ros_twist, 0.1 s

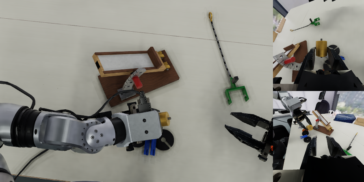R 229 -194 112, 39 91 -17, 92 -39 0, 24. L 224 -45 78, 42 -69 -59, -91 -29 -31, 30. Camera 59 -22 681, 35 4 -94, 12 -99 0

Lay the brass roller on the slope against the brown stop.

right_twist: {linear: {x: 0.000, y: 0.000, z: 0.000}, angular: {x: 0.00, y: 0.00, z: 0.00}}
right_gripper: {position: 0.025}
left_twist: {linear: {x: 0.108, y: -0.033, z: 0.030}, angular: {x: -0.59, y: 0.05, z: 1.00}}
left_gripper: {position: 0.019}
